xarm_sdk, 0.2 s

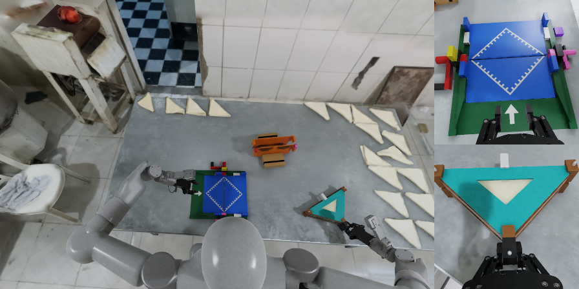R 203 -591 59, 65 36 -66, 49 -87 0, 18. L 387 152 112, -2 -70 -71, -100 3 0, 36. Camera 14 45 1227, 49 -1 -87, -1 -100 0
right.set_servo_cartesian([202.5, -590.9, 58.9, -179.9, -48.4, 29.0])
right.set_gripper_position(216)
left.set_servo_cartesian([386.7, 151.7, 112.0, 179.7, -44.7, -91.4])
left.set_gripper_position(428)

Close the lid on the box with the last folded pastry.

right.set_servo_cartesian([202.4, -592.0, 54.6, -179.4, -48.6, 29.0])
right.set_gripper_position(49)
left.set_gripper_position(435)
